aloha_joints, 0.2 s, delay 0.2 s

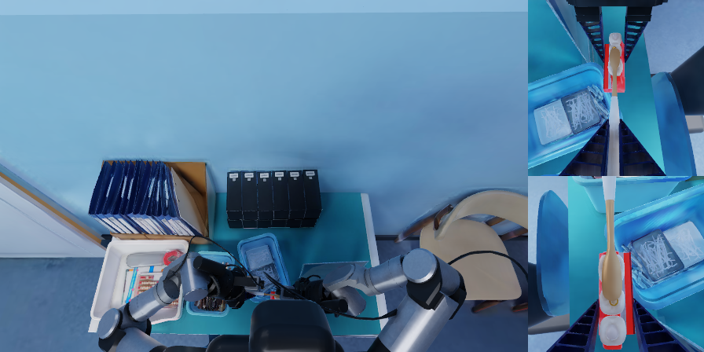R joints 60 -156 -46 -142 -28 15 -35, 226 -52 156, 5 57 -82, 100 -9 0, 38. L joints -29 55 -18 -138 85 84 117, 234 63 217, -5 -61 -79, -100 7 0, 13. Camera 57 15 1343, 49 1 -87, 1 -100 -1
[-0.511, 0.956, -0.307, -2.410, 1.489, 1.461, 2.040, 0.12, 1.054, -2.717, -0.799, -2.482, -0.492, 0.256, -0.611, 0.37]

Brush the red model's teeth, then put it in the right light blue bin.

[-0.564, 0.909, -0.372, -2.414, 1.441, 1.469, 1.985, 0.07, 1.054, -2.717, -0.799, -2.482, -0.492, 0.256, -0.611, 0.00]
